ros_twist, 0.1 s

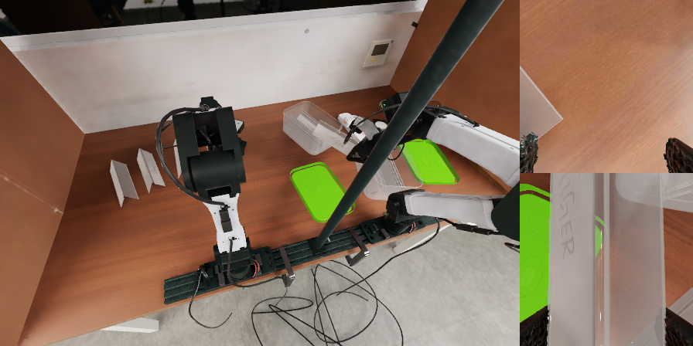R 226 -209 141, 45 26 -86, 50 -87 0, 61. L 384 186 98, 35 -30 -89, -63 -78 2, 76. Camera -168 234 667, 59 -16 -79, -26 -96 0

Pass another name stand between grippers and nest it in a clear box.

right_twist: {linear: {x: -0.062, y: -0.070, z: -0.004}, angular: {x: -0.04, y: 0.03, z: -0.73}}
right_gripper: {position: 0.057}
left_twist: {linear: {x: 0.035, y: 0.045, z: -0.031}, angular: {x: -0.03, y: 0.04, z: 0.57}}
left_gripper: {position: 0.076}
